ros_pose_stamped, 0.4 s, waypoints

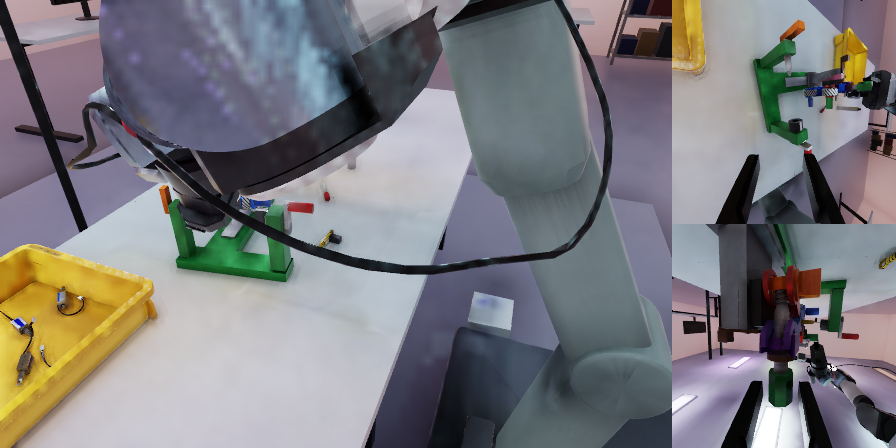R 396 -112 194, 11 97 -22, -99 11 -3, 34. L 285 215 208, 25 -56 -79, 1 -81 58, 43. Camera -87 676 538, 33 -77 -54, -92 -39 -1
right_pose: {position: {x: 0.3965, y: -0.1123, z: 0.1939}, orientation: {x: -0.529, y: 0.576, z: 0.409, w: 0.470}}
right_gripper: {position: 0.0341}
left_pose: {position: {x: 0.2853, y: 0.2146, z: 0.2078}, orientation: {x: 0.945, y: 0.043, z: 0.118, w: 0.301}}
left_gripper: {position: 0.0434}

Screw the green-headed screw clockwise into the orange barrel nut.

right_pose: {position: {x: 0.3947, y: -0.1347, z: 0.2057}, orientation: {x: -0.518, y: 0.604, z: 0.335, w: 0.505}}
right_gripper: {position: 0.0337}
left_pose: {position: {x: 0.2852, y: 0.2146, z: 0.2077}, orientation: {x: 0.945, y: 0.043, z: 0.118, w: 0.301}}
left_gripper: {position: 0.0436}
